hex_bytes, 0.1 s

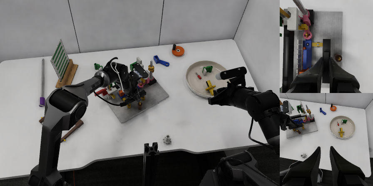R 262 740 516, -22 71 66, 95 2 30, 19. L -17 959 655, 28 94 18, 55 -1 -83, 10. Camera 1039, 0 82 57, 100 0 0

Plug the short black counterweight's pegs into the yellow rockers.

800800800800800800D05801802809800800800FFF
